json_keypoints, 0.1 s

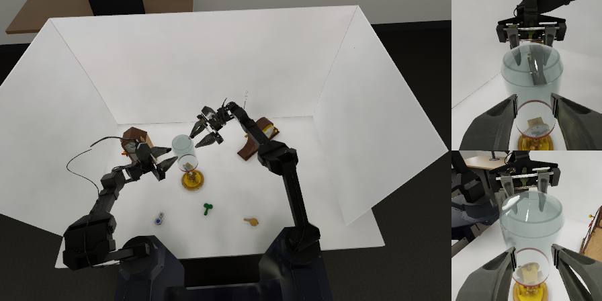R 392 81 286, -50 82 -29, 85 53 1, 40. L 335 167 290, 55 -79 -26, -83 -56 -3, 39. Camera -163 -31 1092, 53 -1 -85, -6 -100 -2
{"right": {"points": [451.8, -16.6, 321.0, 365.9, 65.4, 286.0, 417.4, 97.2, 286.5]}, "left": {"points": [269.4, 262.4, 321.3, 311.2, 150.8, 288.7, 359.6, 183.8, 290.6]}}

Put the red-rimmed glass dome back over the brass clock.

{"right": {"points": [442.1, 3.7, 297.0, 353.7, 83.1, 262.8, 403.3, 116.1, 263.1]}, "left": {"points": [269.7, 261.9, 297.2, 311.3, 149.7, 266.1, 359.9, 182.8, 267.4]}}
